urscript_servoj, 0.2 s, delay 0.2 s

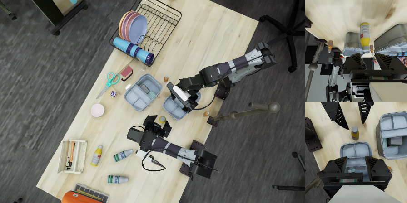R joints 45 74 57 -40 -14 -19, 209 22 147, 20 54 -82, 93 -37 -1, 66. L joints 4 89 67 -73 39 -82, 254 147 136, -2 -63 -78, 100 -3 1, 56. Camera 239 257 1244, 9 -16 -98, -90 -45 -1
servoj([0.7808, 1.2919, 0.9906, -0.7004, -0.2383, -0.3345]) # right
rq_move(74) # right
servoj([0.0770, 1.5502, 1.1698, -1.2763, 0.6751, -1.4236]) # left
rq_move(102) # left

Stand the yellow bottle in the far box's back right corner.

servoj([0.8155, 1.5076, 1.1679, -0.5289, -0.3283, -0.3643]) # right
servoj([-0.0085, 1.5550, 1.3097, -1.0885, 0.5003, -1.0757]) # left
rq_move(101) # left
